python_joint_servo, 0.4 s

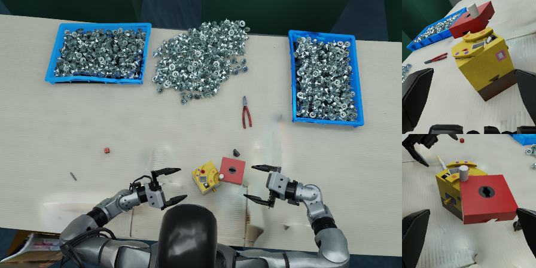R joints -28 -88 48 1 67 -30 58, 236 -152 148, 23 90 -36, 97 -24 0, 81. L joints -24 73 -52 -7 -21 -41 -12, 221 58 107, 37 -92 -14, -84 -26 -48, 81. Camera 42 -8 1158, 31 1 -95, 7 -100 1
right.servo_j([-0.493, -1.540, 0.831, 0.011, 1.169, -0.529, 1.013])
right.gripper.move(0.081)
left.servo_j([-0.411, 1.272, -0.914, -0.122, -0.367, -0.724, -0.204])
left.gripper.move(0.081)

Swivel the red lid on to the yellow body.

right.servo_j([-0.495, -1.538, 0.828, 0.012, 1.180, -0.528, 1.014])
right.gripper.move(0.082)
left.servo_j([-0.267, 1.057, -1.013, -0.149, -0.530, -0.614, -0.023])
